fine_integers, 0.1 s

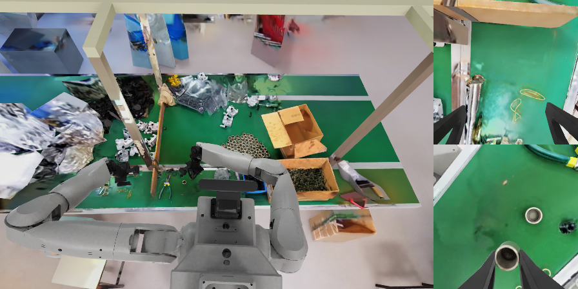R 453 180 84, -41 19 -89, 70 70 -17, 25. L 403 535 161, 15 -20 -97, -98 -17 -11, 84. Camera -108 38 1422, 51 0 -86, 3 -100 2
45318,18026,8429,-10724,-24465,-199,2462,40322,53511,16134,23276,-19902,3757,8418

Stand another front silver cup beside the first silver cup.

45197,18278,5985,-10712,-24421,-216,1421,40299,53498,16149,23276,-19902,3757,8505
